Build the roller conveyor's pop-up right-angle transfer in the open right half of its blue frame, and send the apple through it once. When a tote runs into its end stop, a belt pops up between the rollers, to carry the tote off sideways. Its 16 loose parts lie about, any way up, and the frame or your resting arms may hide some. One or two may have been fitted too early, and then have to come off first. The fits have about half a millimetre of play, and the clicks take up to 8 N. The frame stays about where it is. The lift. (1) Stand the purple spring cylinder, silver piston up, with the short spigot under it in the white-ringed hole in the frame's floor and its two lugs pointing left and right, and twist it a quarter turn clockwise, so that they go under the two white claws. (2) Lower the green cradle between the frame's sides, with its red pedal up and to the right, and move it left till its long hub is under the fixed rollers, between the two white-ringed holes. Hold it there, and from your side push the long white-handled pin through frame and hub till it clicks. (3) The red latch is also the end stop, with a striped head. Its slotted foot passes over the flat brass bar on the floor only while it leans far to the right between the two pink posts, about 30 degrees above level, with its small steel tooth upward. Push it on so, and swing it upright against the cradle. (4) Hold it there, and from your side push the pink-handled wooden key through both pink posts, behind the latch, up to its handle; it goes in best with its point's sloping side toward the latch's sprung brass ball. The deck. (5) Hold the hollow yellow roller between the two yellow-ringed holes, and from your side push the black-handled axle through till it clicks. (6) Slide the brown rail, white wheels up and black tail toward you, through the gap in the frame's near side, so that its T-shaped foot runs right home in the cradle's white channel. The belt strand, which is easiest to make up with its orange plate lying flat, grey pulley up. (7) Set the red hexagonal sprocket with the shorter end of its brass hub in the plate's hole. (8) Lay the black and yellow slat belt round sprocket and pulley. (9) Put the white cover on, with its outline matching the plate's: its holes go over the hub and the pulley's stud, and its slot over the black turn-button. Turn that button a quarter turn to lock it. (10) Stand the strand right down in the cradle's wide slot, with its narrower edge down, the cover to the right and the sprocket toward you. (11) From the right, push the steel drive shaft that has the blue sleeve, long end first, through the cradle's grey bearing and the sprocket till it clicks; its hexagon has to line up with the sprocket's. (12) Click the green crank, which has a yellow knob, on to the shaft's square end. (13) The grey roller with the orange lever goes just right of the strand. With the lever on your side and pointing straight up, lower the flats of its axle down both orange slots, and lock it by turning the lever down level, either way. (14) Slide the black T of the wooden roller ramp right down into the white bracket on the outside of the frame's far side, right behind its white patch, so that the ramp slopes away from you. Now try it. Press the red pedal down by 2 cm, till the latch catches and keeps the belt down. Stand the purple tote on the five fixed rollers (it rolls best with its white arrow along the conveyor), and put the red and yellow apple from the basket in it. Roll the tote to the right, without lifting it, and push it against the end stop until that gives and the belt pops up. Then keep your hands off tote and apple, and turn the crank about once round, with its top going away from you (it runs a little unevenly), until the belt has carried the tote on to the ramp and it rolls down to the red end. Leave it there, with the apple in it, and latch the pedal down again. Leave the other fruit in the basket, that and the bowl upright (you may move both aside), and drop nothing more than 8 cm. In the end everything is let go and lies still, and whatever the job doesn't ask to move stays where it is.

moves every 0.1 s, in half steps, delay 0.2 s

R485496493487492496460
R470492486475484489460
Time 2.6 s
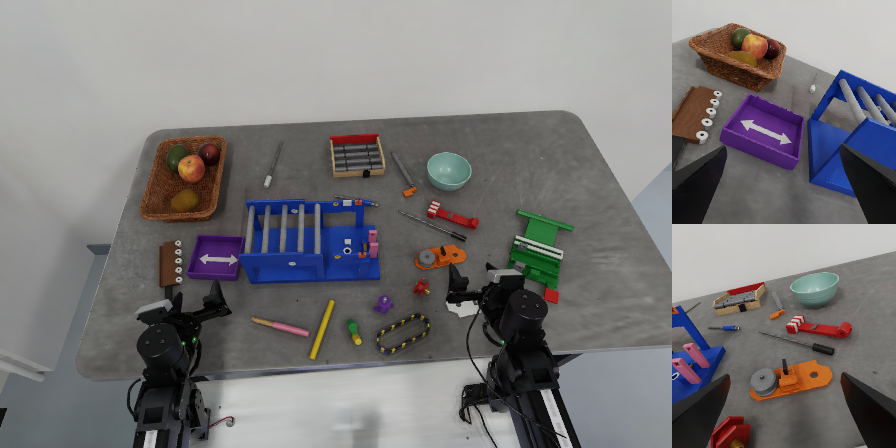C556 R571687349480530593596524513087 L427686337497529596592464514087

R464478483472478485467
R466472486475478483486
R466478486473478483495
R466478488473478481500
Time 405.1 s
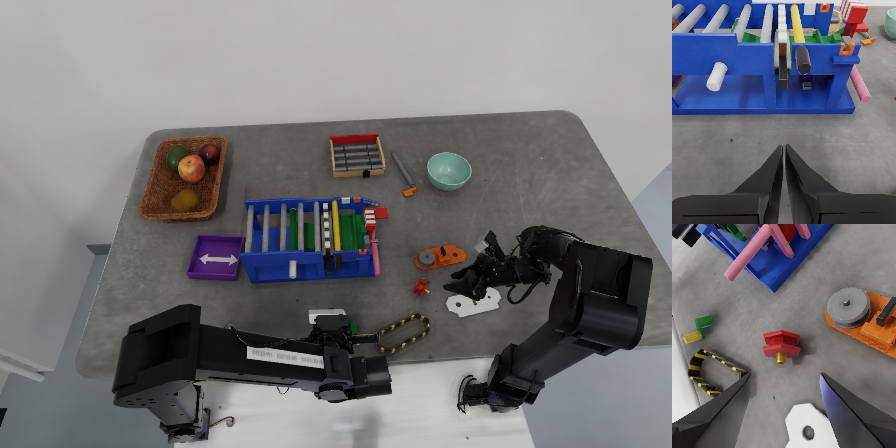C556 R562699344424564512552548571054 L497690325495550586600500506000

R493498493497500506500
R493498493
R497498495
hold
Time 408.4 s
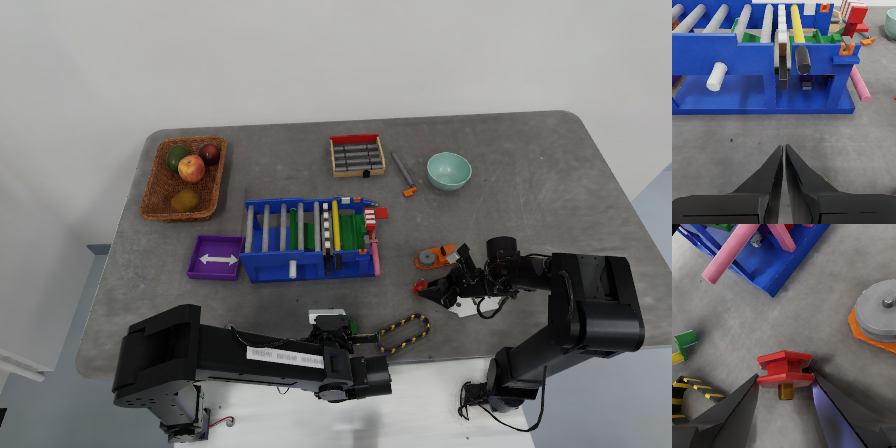C556 R550709344424562518556550567041 L497690325495550586600500506000

R500500500500500500460
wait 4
R500474500
R500450500
R503428507493506503490
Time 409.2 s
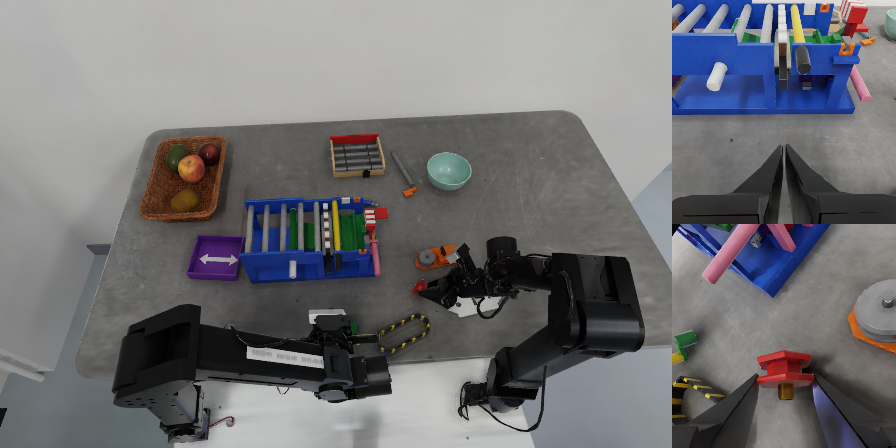C556 R550709344424562518556550567041 L497690325495550586600500506000

R505422507483510503490
R510440510471518503490
R514464511463522503490
R516480511459526503490
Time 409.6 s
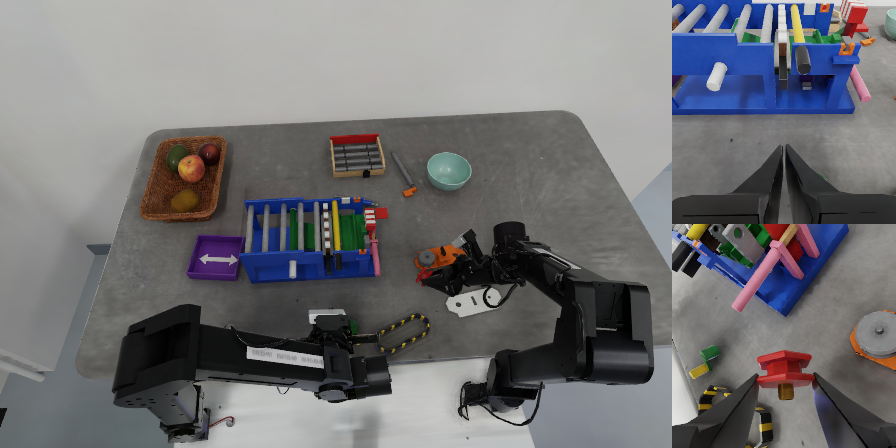C556 R550697346424563518558553562041 L497690325495550586600500506000

R516484513461526503490
R516484515461526501490
R516486515461526501490
R516486515461526501490
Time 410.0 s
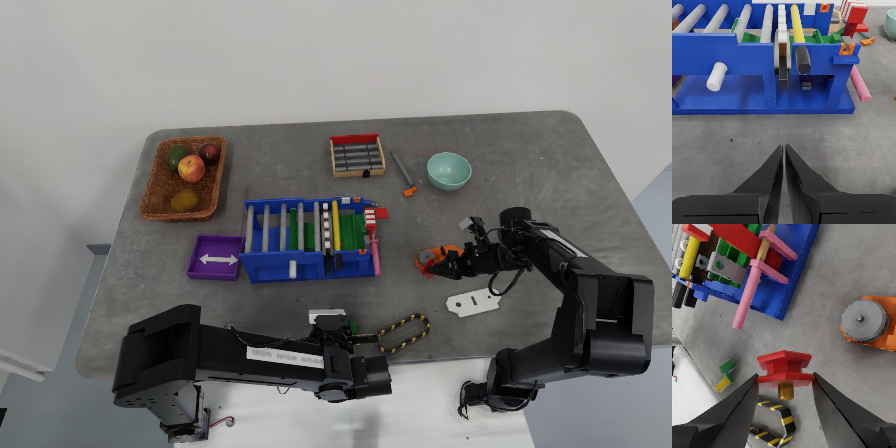C556 R553692348426566514565566538041 L497690325495550586600500506000

R518488513461528503490
R518488513461528501490
R518490513461528501490
R516490513461526501490
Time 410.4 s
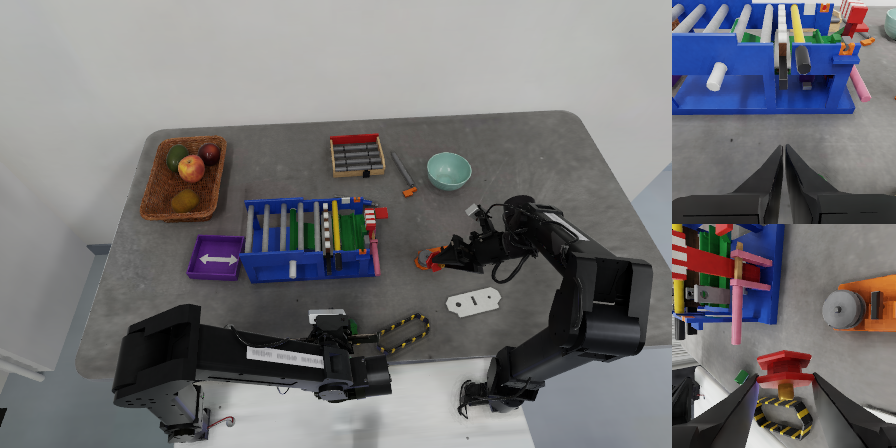C556 R556690351427568510569572511041 L497690325495550586600500506000

R518492511459526501490
R518494511459528501490
R518496511462528499490
R518498511462528499490
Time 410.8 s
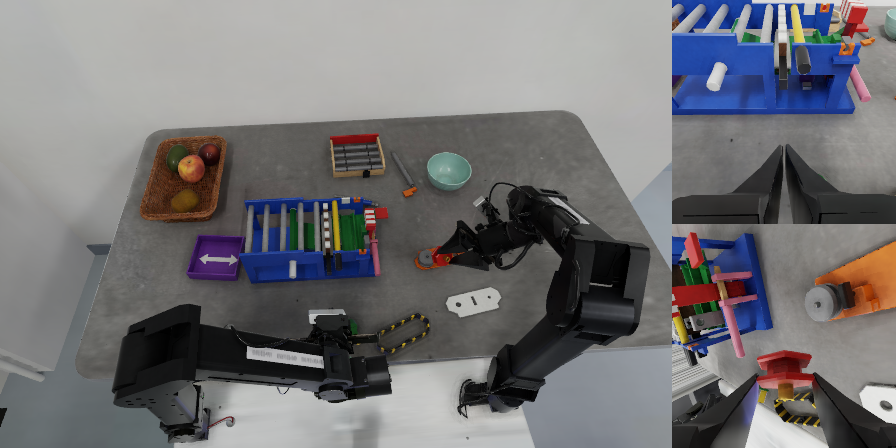C556 R559688354428570505568571482041 L497690325495550586600500506000

R518498511462528499490
R519500509460528499490
R519502509460528499490
R519506507460528499490
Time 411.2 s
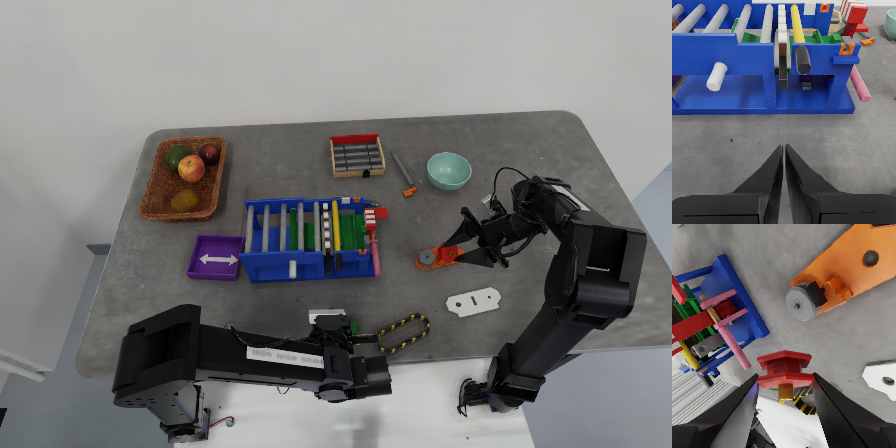C556 R562688357429571501563563455041 L497690325495550586600500506000

R519506507460528499490
R521508508460526497490
R521508508460526497490
R519512507460528497490
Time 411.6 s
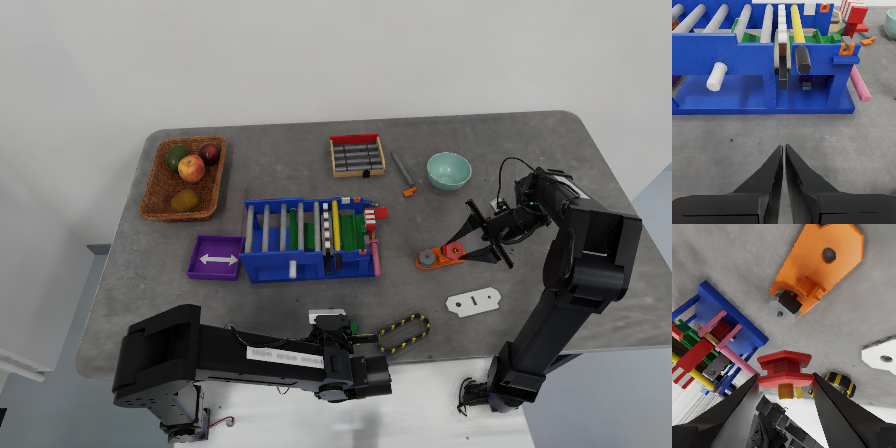C556 R565689359430571496554549432041 L497690325495550586600500506000

R519512507458528496490
R521514506458528496490
R522516504458528496490
R520522504458526495490
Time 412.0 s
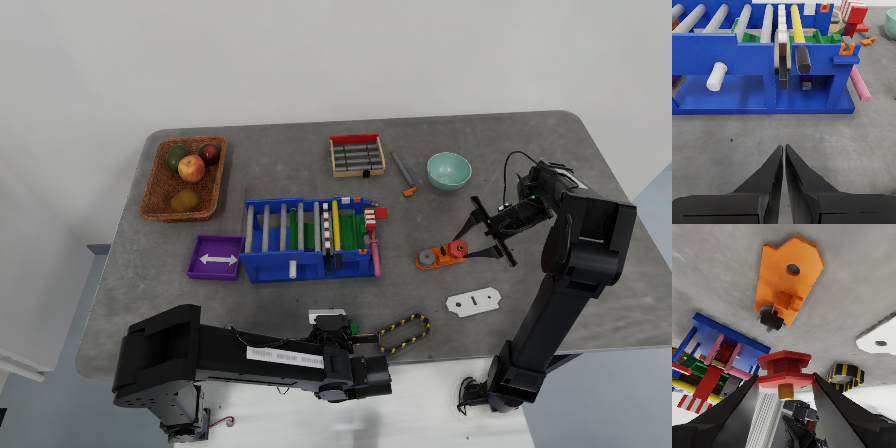C556 R568690362430571492544533416041 L497690325495550586600500506000

R520524504458526495490
R513516498472518497490
R509516496482510499490
R505518495488506500490
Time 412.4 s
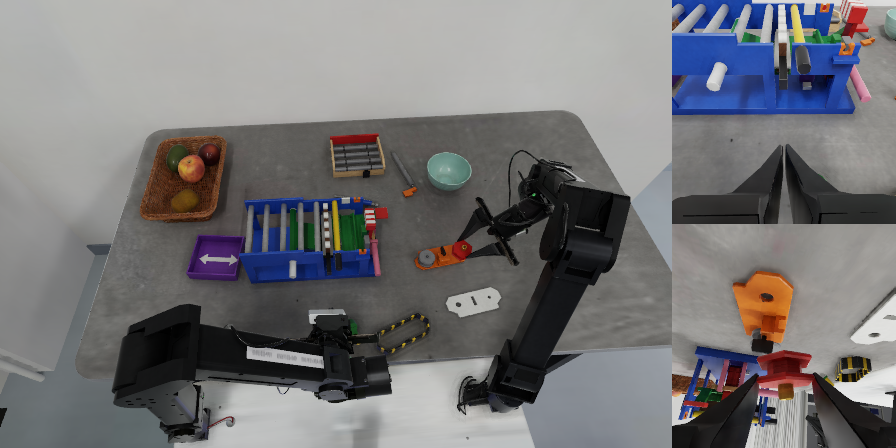C556 R572695364430570486529509405041 L497690325495550586600500506000

R503522494488504498490
R503520496490504498490
R503520494490504498490
R503520494490504500490
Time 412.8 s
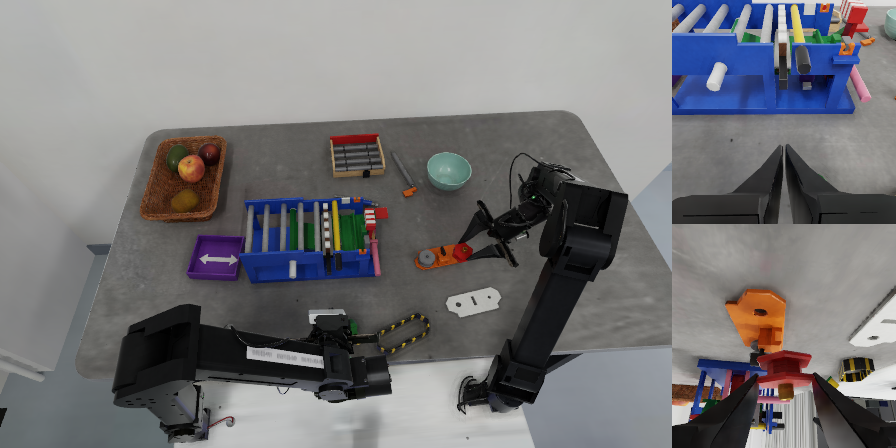C556 R573698364430570485525504403041 L497690325495550586600500506000

R503518494492502501490
R503514492492502499490
R501508492494502499490
R501506492494502499490
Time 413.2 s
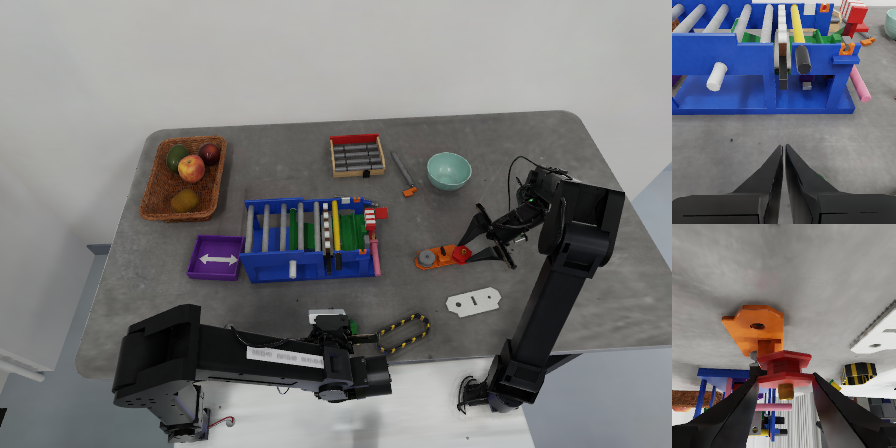C556 R573701365430570484524502403041 L497690325495550586600500506000

R501504494
R501502494
R501502492
R501502492
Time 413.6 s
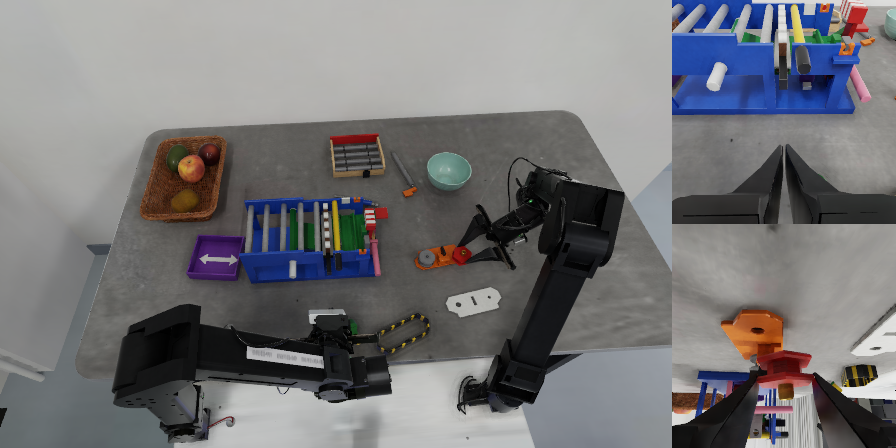C556 R574702365430570485523501403041 L497690325495550586600500506000

R499500494
R499500496
hold
hold
hold
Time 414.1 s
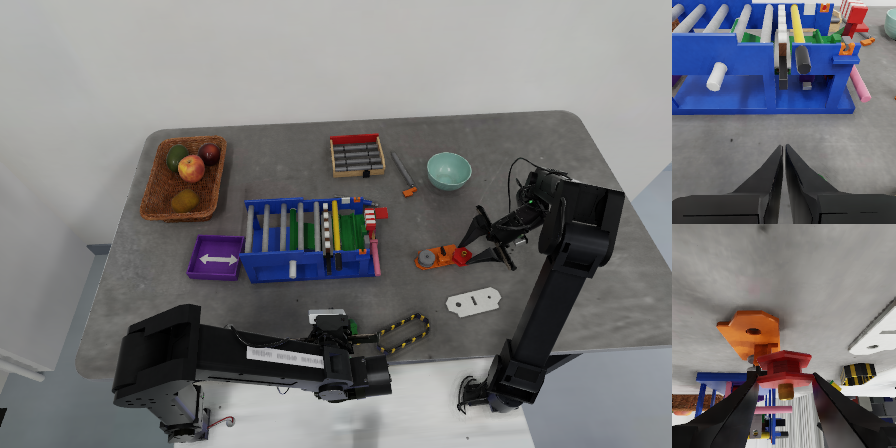C556 R574702364430570484523500403041 L497690325495550586600500506000

hold
R499504504
R498506510498500502490
R498508514
R498504514
R498502514498500500490
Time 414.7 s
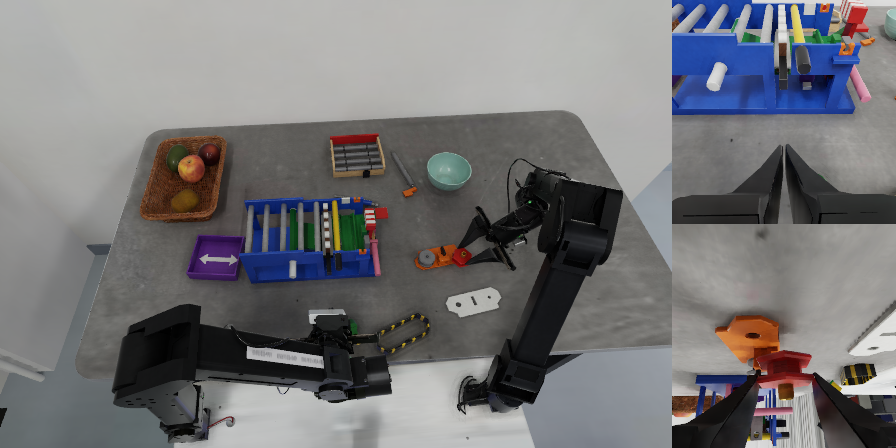C556 R574703364430569482522498403041 L497690325495550586600500506000

R497504518
R495506515
R496504513
R498504514498500500490
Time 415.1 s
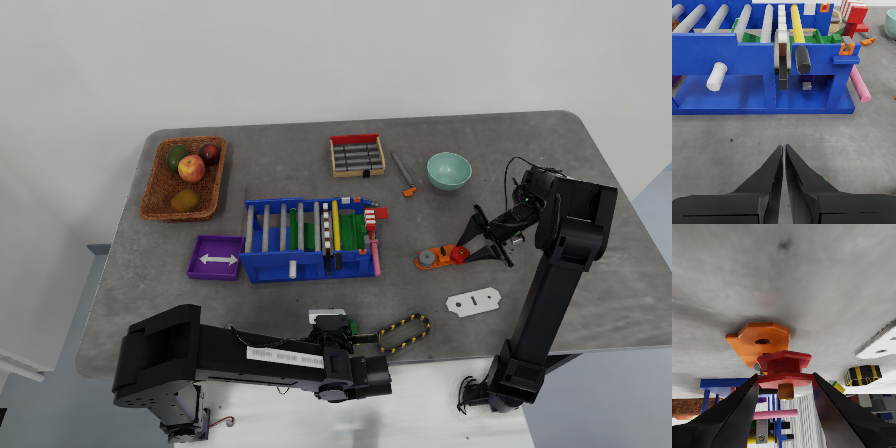C556 R573704367430569481523496403041 L497690325495550586600500506000

R497506516
R495506515
R496504513498500502490
R498500510
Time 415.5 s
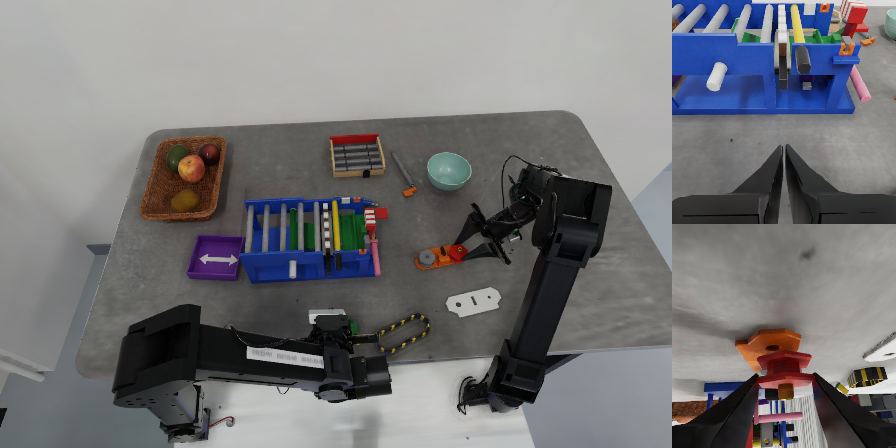C556 R573705369430569480523495403041 L497690325495550586600500506000

R499498504
R498496502
R497498504
R499498504
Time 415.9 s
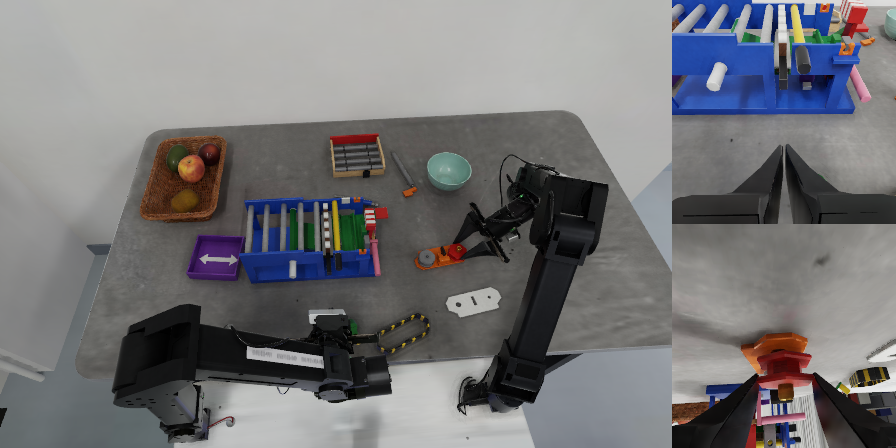C556 R573706370430569479523494403041 L497690325495550586600500506000

R499498504
R499498504
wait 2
R500506500
R500510500
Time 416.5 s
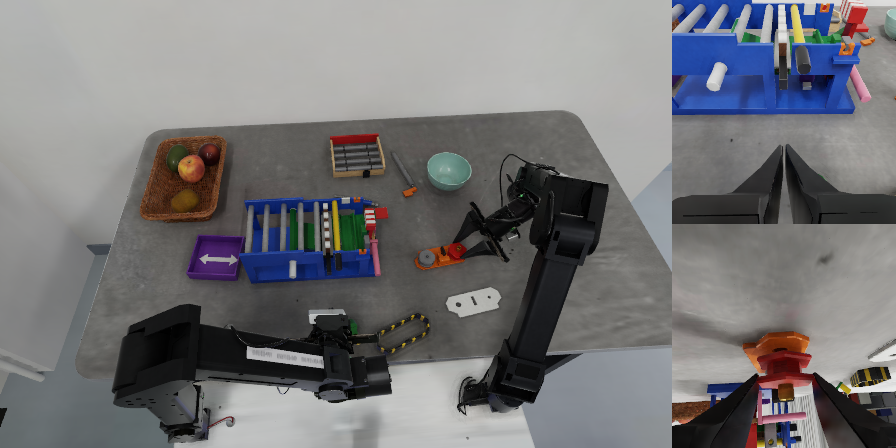C556 R573706370430568480523494403041 L497690325495550586600500506000

R500514500
R500516500
R500514498
R500508498
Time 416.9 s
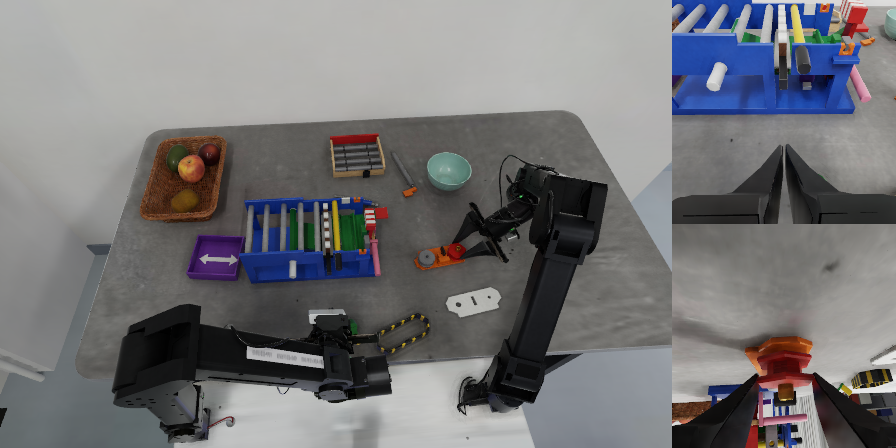C556 R573707371430568480522494403041 L497690325495550586600500506000

R500500500
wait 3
R500502500500500500516 L490496512493496503500
R500500500500500500516 L479490527489492504500
R500500500500500500514 L464484540482488507500
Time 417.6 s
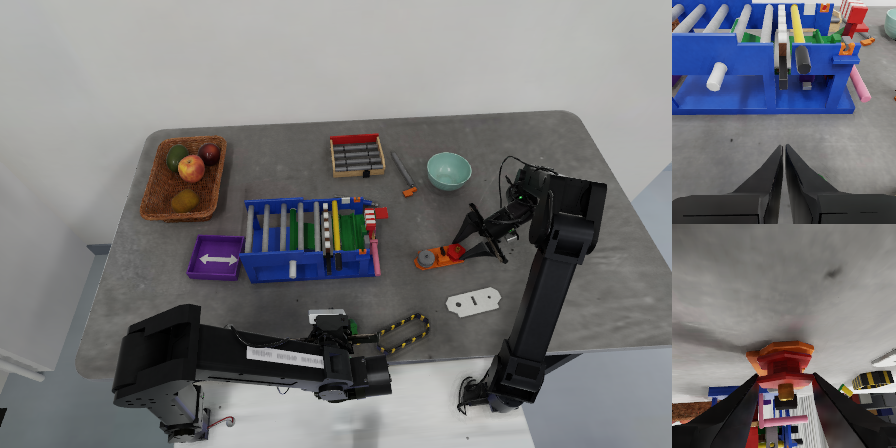C556 R573708371430568480522494403041 L497690325495550586600500506000

L455482547478488510500
L453484544478490510500
R512490502 L451482538478492510500
R523478506 L447480535476492508500
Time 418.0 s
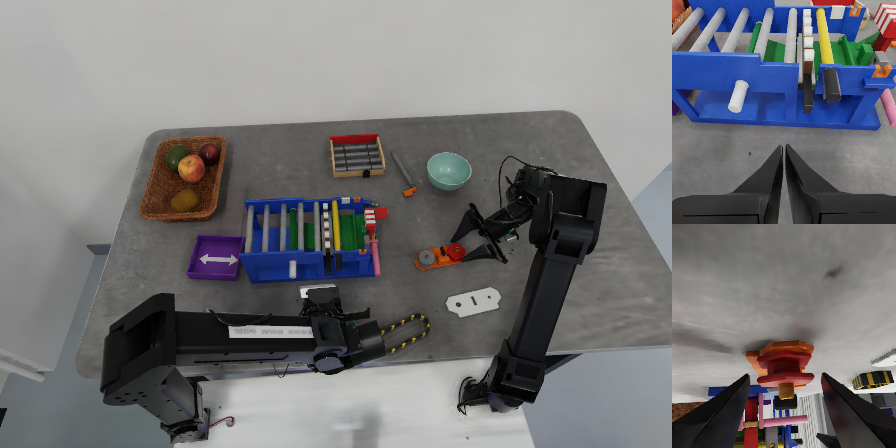C556 R573708371430568480522494403056 L490686333485558580599504515000

R531472506 L445478537477492506500
R514470499499496496500 L443478532477494504500
R495468495496492491500 L440478528477494502500
R485466495496490489500 L440476526477496502500
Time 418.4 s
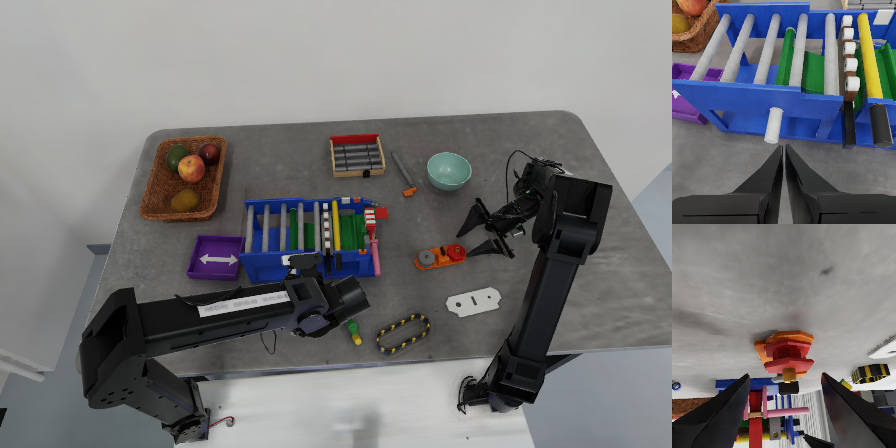C556 R576704372429568481521494402056 L480681341478567571597510521000

R467460490497488485500 L440478520480496500500
R455458482495488481500 L438478515480498498500
R443456480494486477500 L439476513480498496500
R464472485495492483500 L464486508486500498500
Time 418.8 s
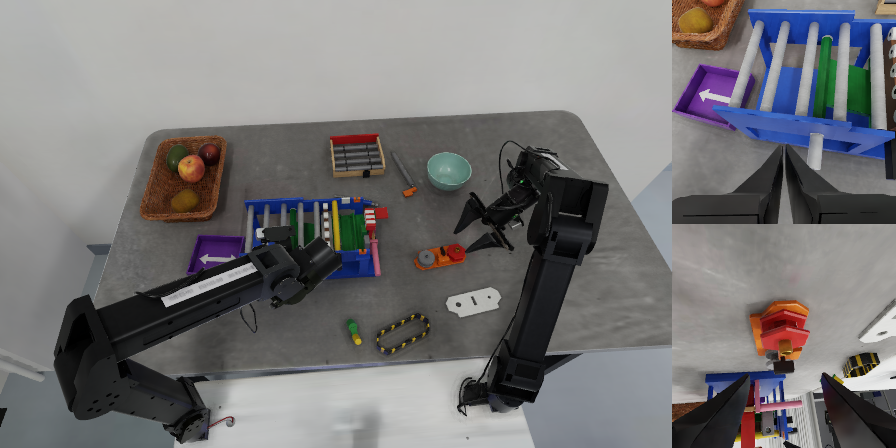C556 R571697371436572474528491404056 L467676346474575561596513525000

R469474482497494483500 L463488501489500496500
R463466477498492479500 L451484501487500494500
R446456470498488475500 L437478503487498494500
R465472478499492484500 L461486501491502496500
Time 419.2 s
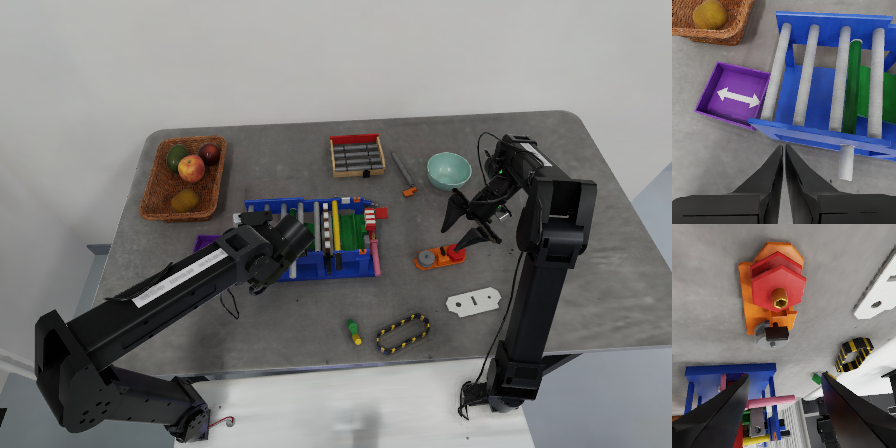C556 R563691368446578468533485407056 L458673347474580554596513526000

R472476477501494482500 L462490497491502494500
R467474470504494478500 L450486495492502490500
R451464459505490474500 L436482493492500488500
R470476472503494482500 L463490493493504493500
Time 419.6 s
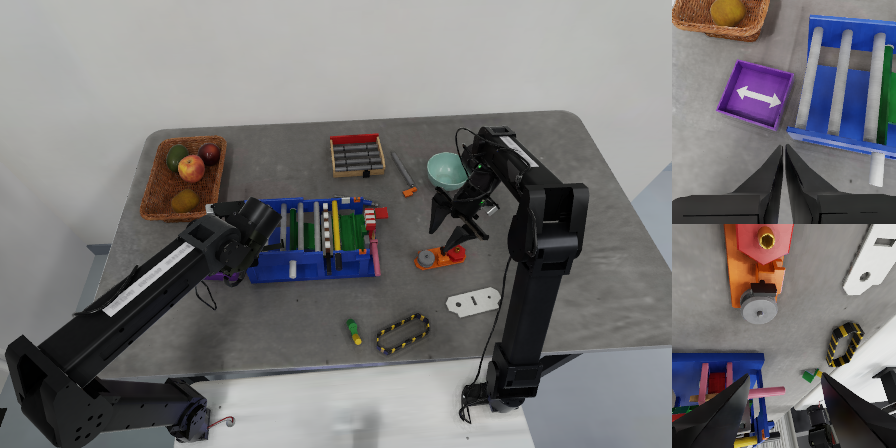C556 R554685363457583465538481409056 L448669347475584549595512528000

R477488467506496481500 L463494489493506493500
R469490460510494477500 L452490485496504489500
R452484449513490474500 L436488482498502489500
R457498447515494474500 L439490477500506490500
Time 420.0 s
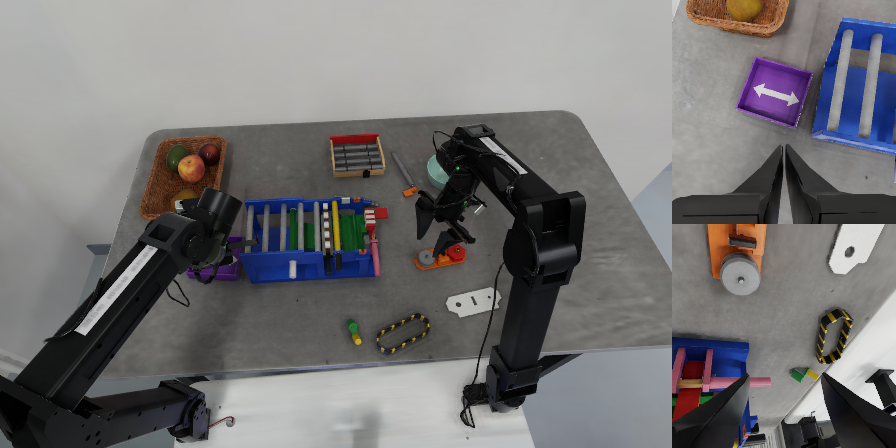C556 R546681356469589465541479411056 L437666345479586546596508528000

R465514447517496475500 L442492473502508490500
R466520449521496475500 L444490472506510491500
R468530452524496480500 L449490468511510494500
R474536453525498484500 L451486469515512497500
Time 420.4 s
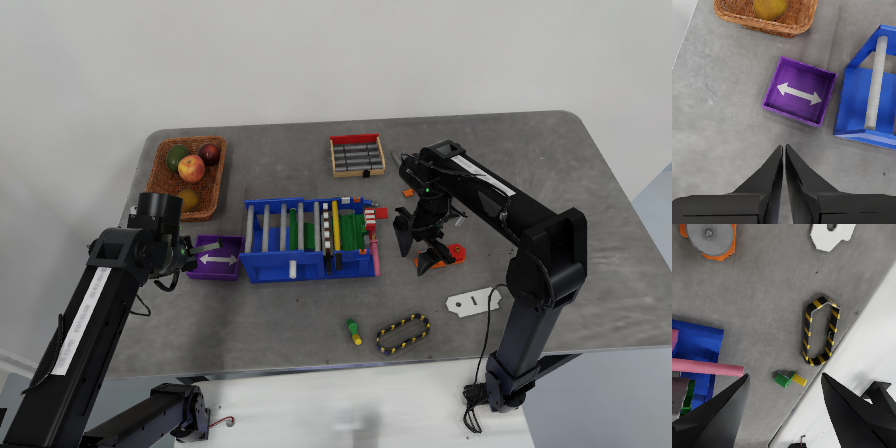C556 R537681344486594470544479413056 L424664340483587546596503529000

R479536460525500486500 L456482474516512499500
R486524477520502491500 L472486485514510501500
R491522482519502493500 L494494499508510499500
R495522483519502495500 L505496507506508499500
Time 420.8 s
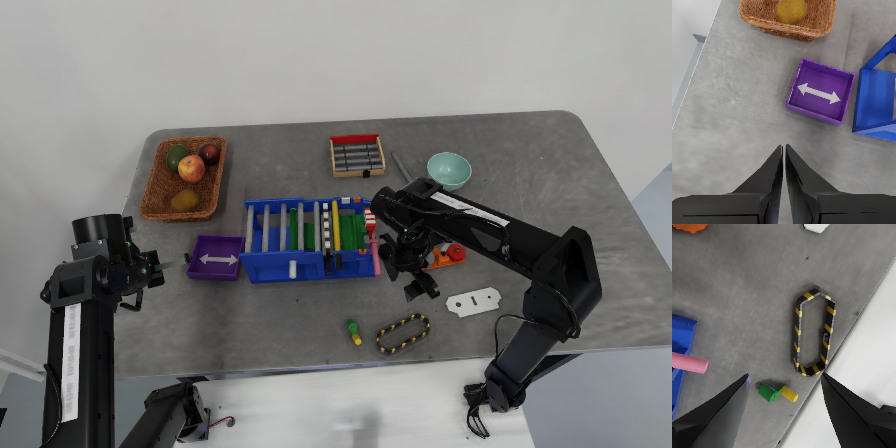C556 R532687333496598481546485413056 L413661333485584552596500528000

R493520481517500497500 L504496509505506497500
R494516487514502499500 L504496509505504497500
R496514491513502498500 L504498509
R497510495512502500500 L505496507
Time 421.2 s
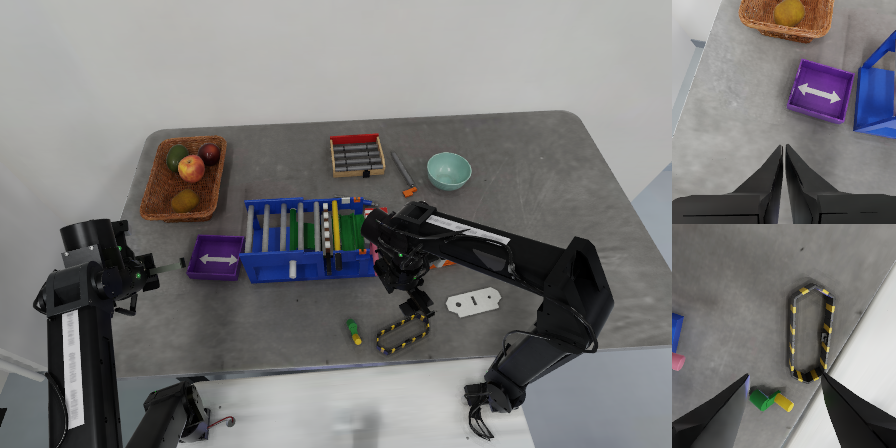C556 R530691328499599489546491412056 L413661333486584553597500525000

R498508498512502500500 L503496507
R498508498510500500500 L502498502
R499508496511500498500 L502500502
R499508496511500498500
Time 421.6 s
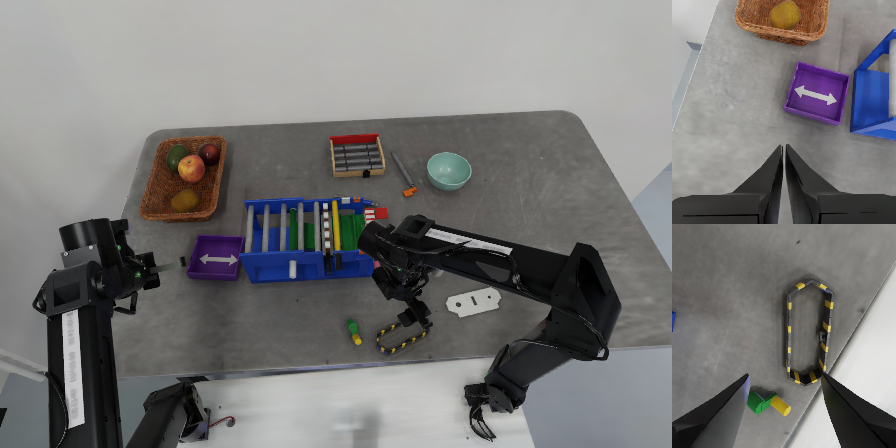C556 R530693325500600494546494411056 L413661333488583555597498524000

R500504500508502499500
R501502506506502501500
R501500506
R501500506
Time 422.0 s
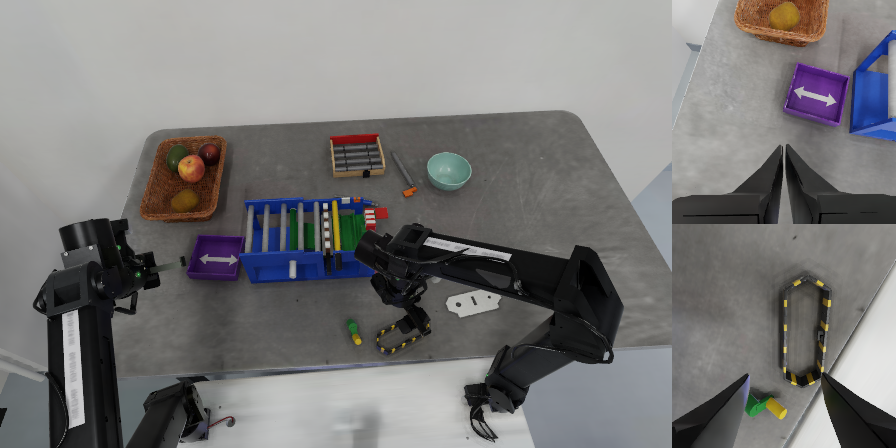C556 R529695323501600496546496412056 L413661334488583555597498524000

R503500507
R503500507
R501498506
R501500504
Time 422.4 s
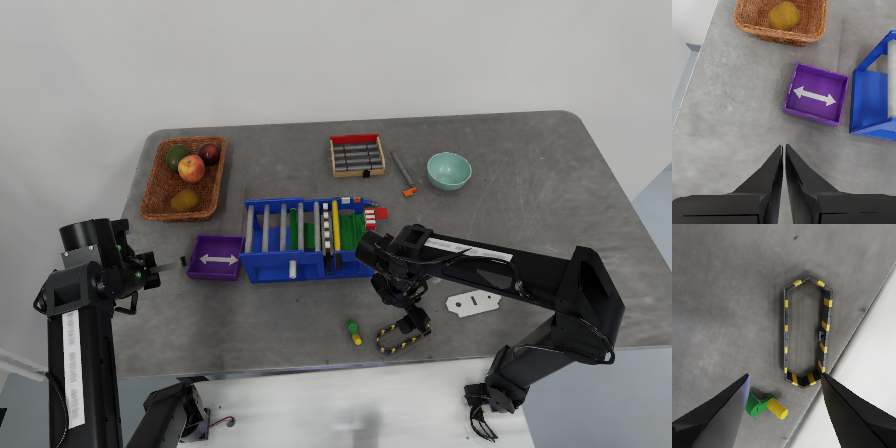C556 R529695324500600497546497411056 L413661334488583555597498524000

hold
hold
hold
hold
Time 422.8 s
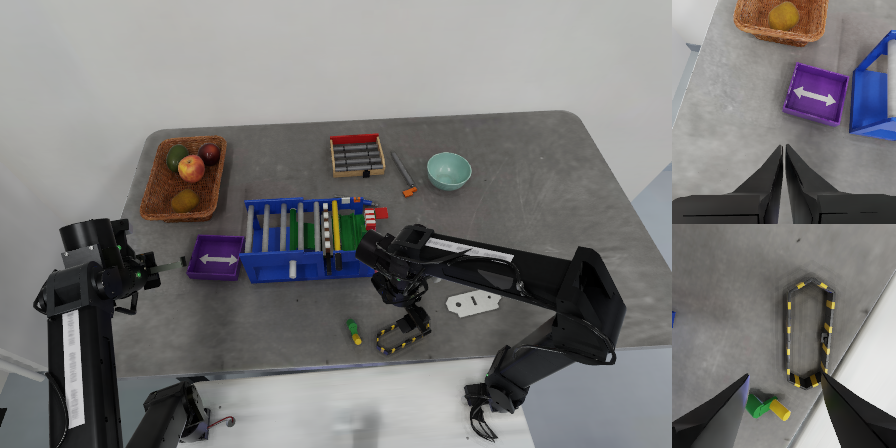C556 R529695324500600498546498411056 L413661334488583555597498524000

R500514500502500500471
R500530500502498500471
R500538500502498502483
R498538502
R496524501
